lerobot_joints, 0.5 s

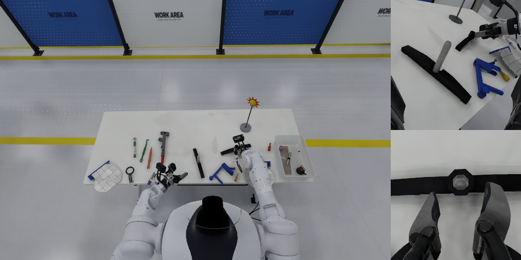R joints -58 -75 74 -72 -71 -7 45, 596 -216 59, 68 22 -70, 30 -95 0, 47. L joints 96 -65 -81 -94 50 -36 5, 416 149 149, 74 -67 3, -62 -65 44, 119. Camera -94 26 1335, 55 3 -84, 2 -100 -3
{"right_j1.pos": -57.8, "right_j2.pos": -75.1, "right_j3.pos": 74.3, "right_j4.pos": -72.3, "right_j5.pos": -70.8, "right_j6.pos": -6.8, "right_j7.pos": 45.3, "right_grip.pos": 39, "left_j1.pos": 95.7, "left_j2.pos": -65.1, "left_j3.pos": -80.8, "left_j4.pos": -94.3, "left_j5.pos": 49.8, "left_j6.pos": -35.7, "left_j7.pos": 4.6, "left_grip.pos": 100}

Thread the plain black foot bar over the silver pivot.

{"right_j1.pos": -54.4, "right_j2.pos": -76.7, "right_j3.pos": 73.0, "right_j4.pos": -64.9, "right_j5.pos": -71.9, "right_j6.pos": -7.5, "right_j7.pos": 41.6, "right_grip.pos": 39, "left_j1.pos": 95.7, "left_j2.pos": -65.1, "left_j3.pos": -80.8, "left_j4.pos": -94.3, "left_j5.pos": 49.8, "left_j6.pos": -35.7, "left_j7.pos": 4.6, "left_grip.pos": 100}
